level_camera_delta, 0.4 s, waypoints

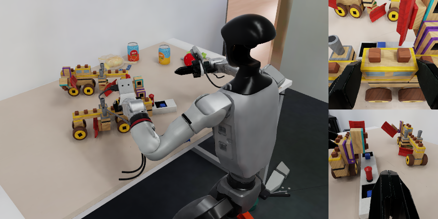R 47 602 1219, -99 13 -5, -5 0 100, 0. L -144 637 1046, -23 41 88, 97 -2 26, 63. Camera 754, 0 54 84, 100 1 0

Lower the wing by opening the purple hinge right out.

R471496464517506491500 L500500500500500500486
